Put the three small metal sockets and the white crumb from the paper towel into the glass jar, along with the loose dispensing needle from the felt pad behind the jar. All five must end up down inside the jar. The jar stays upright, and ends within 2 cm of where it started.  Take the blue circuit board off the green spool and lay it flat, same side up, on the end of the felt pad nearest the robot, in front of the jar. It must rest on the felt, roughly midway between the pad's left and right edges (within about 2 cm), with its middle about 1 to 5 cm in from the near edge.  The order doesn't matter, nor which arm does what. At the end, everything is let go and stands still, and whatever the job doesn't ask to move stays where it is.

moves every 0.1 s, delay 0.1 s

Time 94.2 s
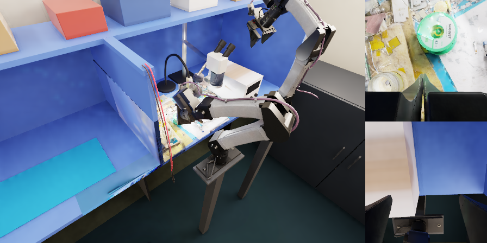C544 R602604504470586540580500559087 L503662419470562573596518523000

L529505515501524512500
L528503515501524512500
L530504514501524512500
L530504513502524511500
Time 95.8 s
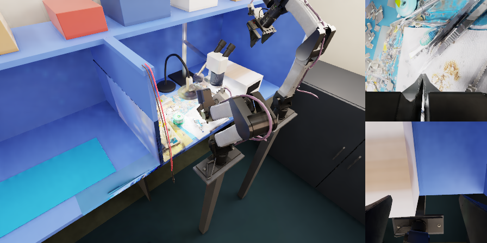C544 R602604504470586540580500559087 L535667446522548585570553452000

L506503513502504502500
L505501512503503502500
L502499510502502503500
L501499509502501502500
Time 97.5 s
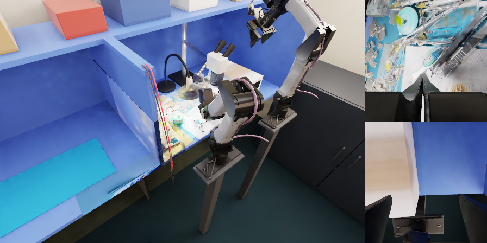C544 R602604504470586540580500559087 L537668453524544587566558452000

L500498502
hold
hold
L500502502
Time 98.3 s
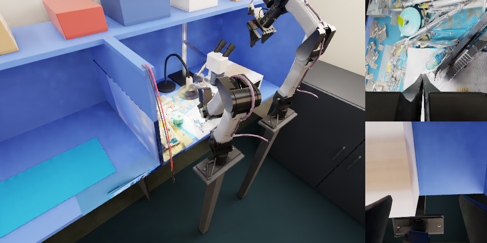C544 R602604504470586540580500559087 L537670455524544587567558452000

L500509501
L501509500498501500500
L501509499
L501509499498501500500
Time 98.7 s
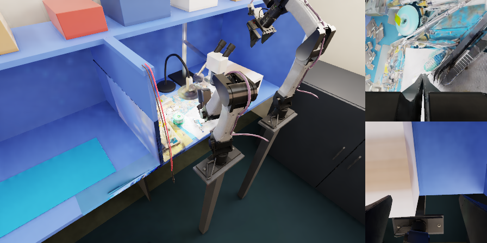C544 R602604504470586540580500559087 L537672456524545586567557452000

L501508499
L501505499
L501503499
L501502499
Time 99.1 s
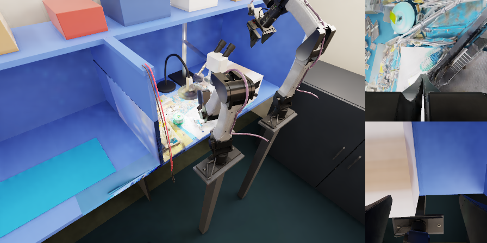C544 R602604504470586540580500559087 L537674456524545586567556451000

L501501499
L501501499
hold
hold
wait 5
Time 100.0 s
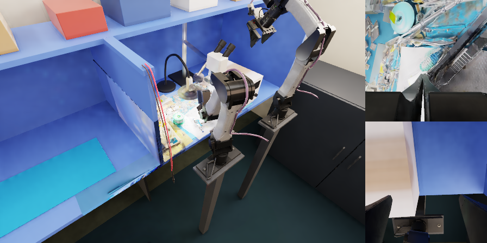C544 R602604504470586540580500559087 L537674456524545586566557451000

hold
hold
hold
hold
hold
hold
L501502498
L501503498499500499500
L501503498
L501502498
L500502498
L500502498
L500502498
L500502498
L500502498
L500502498
L500502498
L500502498
L500502498
L500502499
L500502499
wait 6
L497501498499499500500
L494501498499498500500
L494501498
L492501498499497500500
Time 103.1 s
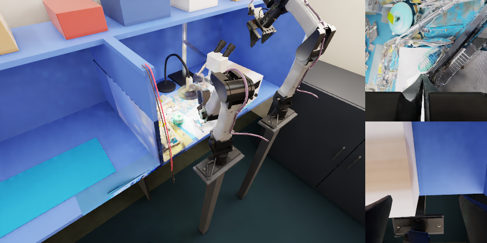C544 R602604504470586540580500559087 L537674456525546585567556451000

L490500498499496500500
L490499499500497500500
L488498500500496501500
L487499499500495501500
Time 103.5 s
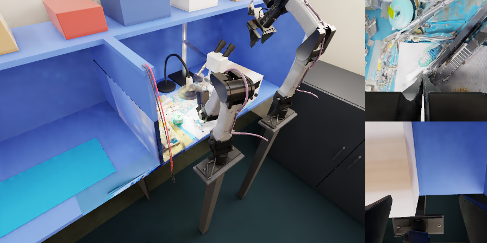C544 R602604504470586540580500559087 L535675455524546585568555451000

L487498500500495501500
L488499500500496501500
L491499500500497501500
L493499500500497501500
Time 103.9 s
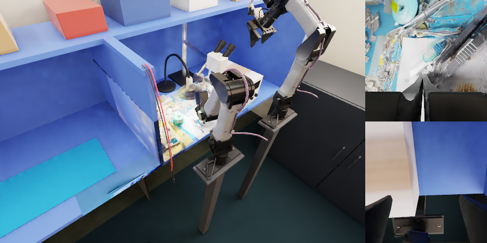C544 R602604504470586540580500559087 L533675455522546586569555453000

L494499501
L494499500
L494499500
L494499500
L495499501
L496499501
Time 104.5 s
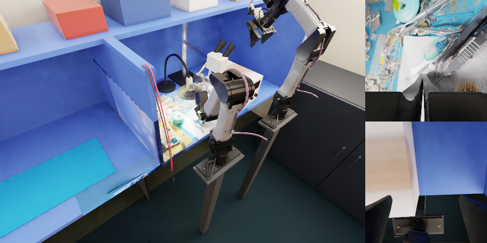C544 R602604504470586540580500559087 L533675455521546586569555453000

L497499501
L497498501
L498498501
L498498501
L499498501
L500498501
L500498502
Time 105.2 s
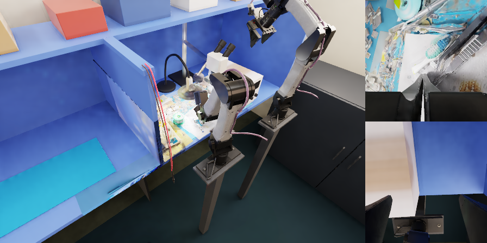C544 R602604504470586540580500559087 L532675455520547586569555454000

L500498502
L501498502
L501498502
L500499502
L500499501
L500499501
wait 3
L501496502501501501500
L502493502
L503492502502501501500
L506493504503503501500
L509494505503504501500
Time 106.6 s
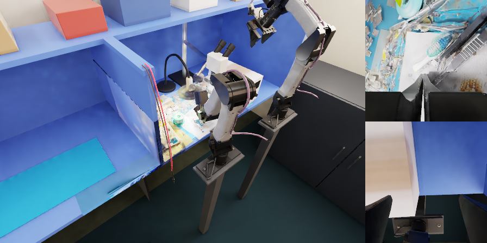C544 R602604504470586540580500559087 L532675454519547586570555454000

L511494505503505500500
L513496505503505500500
L515496505503506500500
L515499503501506500500
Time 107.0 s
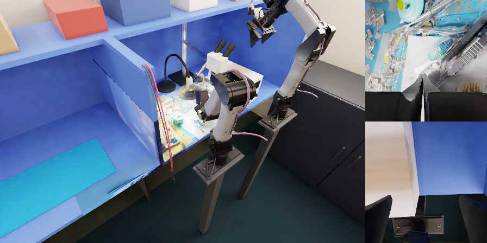C544 R602604504470586540580500559087 L533673456520545587568557454000

L515502502500506500500
L515502502500506500500
L514502502501506500500
L513500503501505500500
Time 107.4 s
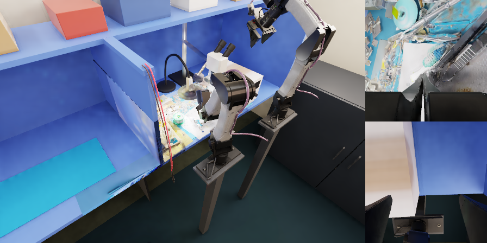C544 R602604504470586540580500559087 L535674456523546586567557452000

L511501502501505500500
L510500501501504500500
L508500501501504500500
L508500501501504500500
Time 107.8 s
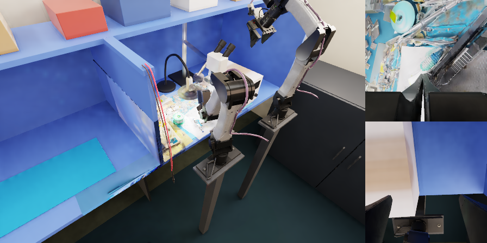C544 R602604504470586540580500559087 L536674456524546586566557451000

L508500501501504500500
L508500501501504500500
L507500500500503500500
L506500500
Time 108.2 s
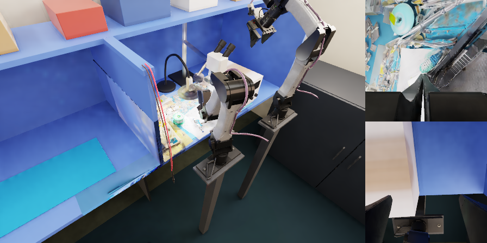C544 R602604504470586540580500559087 L537674457525545586566557451000

L504499500
L503500500
L502499500
hold
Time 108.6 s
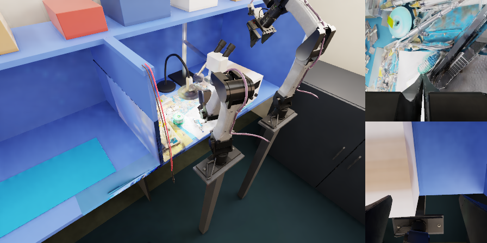C544 R602604504470586540580500559087 L538674457526545585565557450000

hold
hold
hold
L499501501
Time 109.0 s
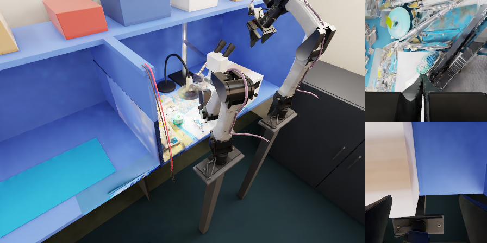C544 R602604504470586540580500559087 L538674456526546585565557450000

L499504501
L499504501
L499504499
L499504499
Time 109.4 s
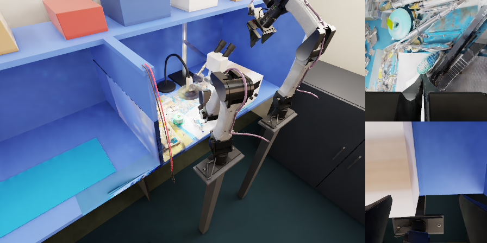C544 R602604504470586540580500559087 L538674457526545585565557450000

L499504499
L499504499
L499504499
L499504498
L499504498
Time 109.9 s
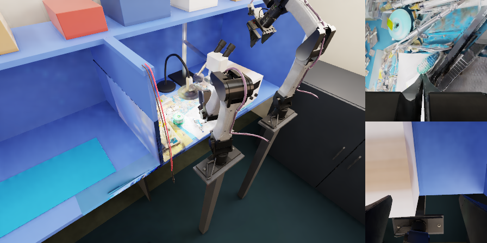C544 R602604504470586540580500559087 L538674457527544586564558450000

L499503498
L499503498
L499503498
L500503498
L500503498
L500503498
L499503498
L499503498
L500503498
L501503498
L500501497
L499500497
L498500497
L498499497499499499500
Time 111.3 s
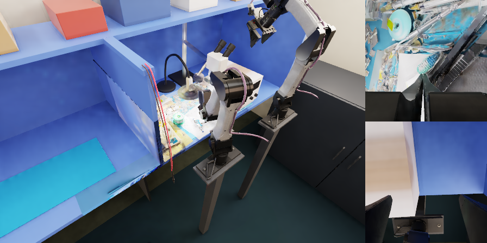C544 R602604504470586540580500559087 L538674457527544586564558450000

L498500498
L498501498
L498501498
L498502498
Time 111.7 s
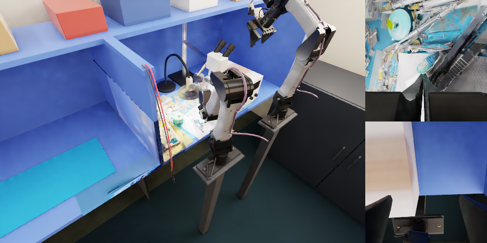C544 R602604504470586540580500559087 L539674457527545585564558450000

L498502498
L498502498
L498502498
L498502498
L498502498
L499502499
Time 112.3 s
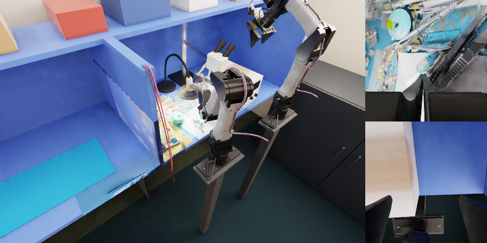C544 R602604504470586540580500559087 L538674457527544585565557450000

L499501499
L499501499
hold
L497501499499498500500
L494500499
L492500499500497500500
L491500499500496500500
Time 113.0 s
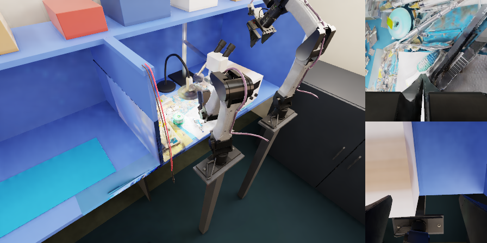C544 R602604504470586540580500559087 L538674457527544585565557450000

L490500499500496500500
L489501498499495500500
L488501498499495500500
L489500498500495501500
